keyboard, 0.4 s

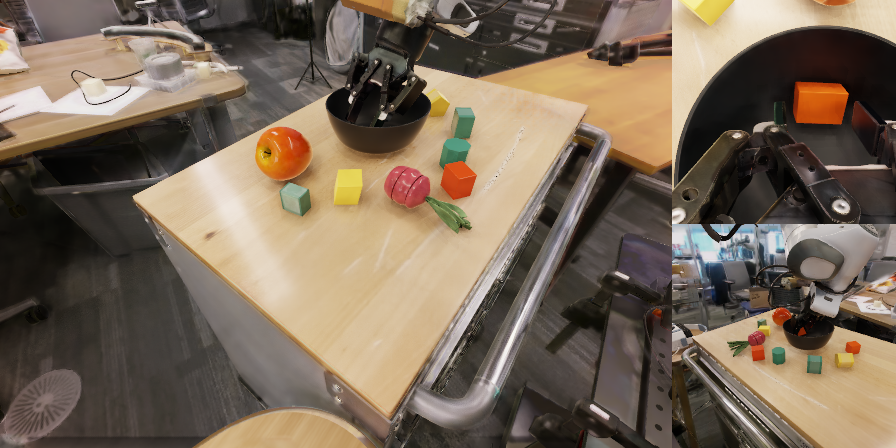R 38 260 499, -43 85 -32, -62 -2 79, 52. Camera 299, -2 70 71, 100 3 0

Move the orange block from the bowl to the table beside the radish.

> a2 f6 s3
